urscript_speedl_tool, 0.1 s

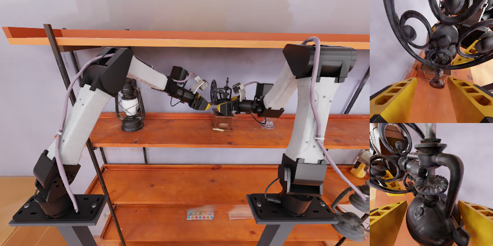R 194 281 710, -77 15 62, 63 1 78, 93. L 104 282 711, 87 43 23, 26 -2 -97, 54. Camera 412, 1 48 88, 100 -1 0

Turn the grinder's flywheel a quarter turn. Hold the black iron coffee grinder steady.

speedl(in_tool([-0.009, 0.002, 0.001, -0.01, -0.04, 0.04]), a=5) # right
rq_move(88) # right
speedl(in_tool([0.001, 0.005, 0.002, 0.00, 0.00, 0.00]), a=5) # left
rq_move(216) # left
